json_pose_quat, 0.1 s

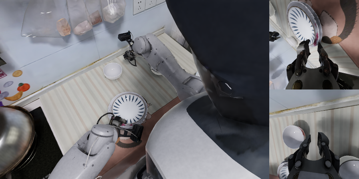R 637 -173 92, 58 11 -80, -5 -98 -17, 23. L 302 99 88, 35 -45 -82, -50 65 -57, 24. Camera 44 193 815, 44 -31 -84, -58 -81 0
{"right": {"position": [0.637, -0.173, 0.092], "rotation": [0.076, -0.949, 0.049, -0.303], "gripper": 0.023}, "left": {"position": [0.302, 0.099, 0.088], "rotation": [0.097, -0.308, 0.903, -0.285], "gripper": 0.024}}

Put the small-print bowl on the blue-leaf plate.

{"right": {"position": [0.633, -0.154, 0.092], "rotation": [0.075, -0.948, 0.053, -0.304]}, "left": {"position": [0.295, 0.129, 0.109], "rotation": [0.096, -0.308, 0.903, -0.285], "gripper": 0.042}}
